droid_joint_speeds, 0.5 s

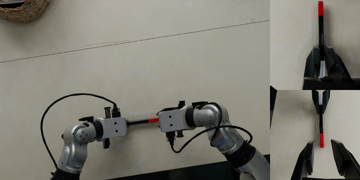R joints -58 -42 44 12 18 31 68, 302 -37 61, -1 69 -72, 100 1 -1, 30. L joints -47 41 -34 17 -13 15 -68, 300 63 18, 1 -71 -70, -100 -2 1, 9. Camera 355 29 853, 5 -1 -100, -12 -99 0

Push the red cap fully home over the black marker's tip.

[-0.01, 0.00, 0.00, 0.01, 0.00, 0.00, 0.01, 0.63, 0.01, 0.00, 0.00, 0.00, 0.00, 0.00, 0.00, 1.00]
